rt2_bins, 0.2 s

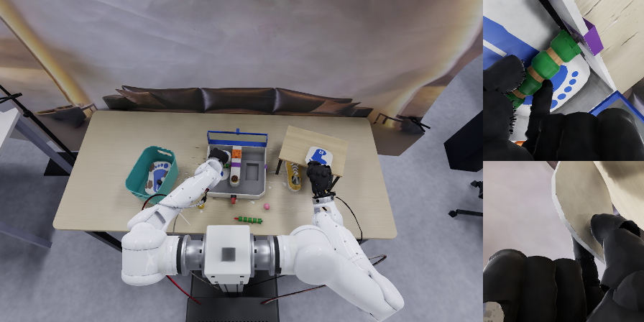R 413 -363 238, 81 -9 -58, -57 6 -82, 4, tips -33 -142 189, -14 -144 184, -42 -128 96, -29 -131 86, -8 -124 84. L 526 68 42, 0 -2 -100, 100 -8 0, 21, tips -11 139 198, -9 162 183, -28 134 93, -16 135 89, 2 128 78. Camera -147 -24 1279, 49 -2 -87, -2 -100 1

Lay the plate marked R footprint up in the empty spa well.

0 128 128 128 128 128 128 255 128 128 128 128 128 128 128 128 128 128 128 128 128 128 128 128 130 128 128 128 128 255 128 128 128 128 128 128 128 128 128 128 128 128 128 128 128
